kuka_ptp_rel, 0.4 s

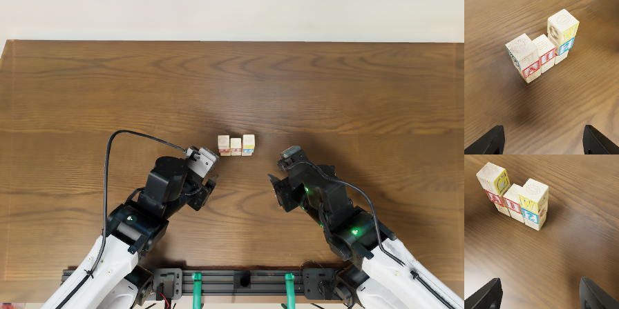R joints 34 56 27 -12 3 3, 254 -91 138, 66 38 -65, 50 -87 0, 54. L joints -30 56 30 -16 6 6, 254 91 139, 60 -43 -68, -59 -80 -1, 53. Camera 68 33 790, 34 -1 -94, 0 -100 1

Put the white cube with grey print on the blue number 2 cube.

R: GRIP(53.7)
L: PTP_REL {A1 -1.57, A2 -2.45, A3 -1.59, A4 -0.28, A5 -3.37, A6 -2.46}
L: GRIP(53.5)
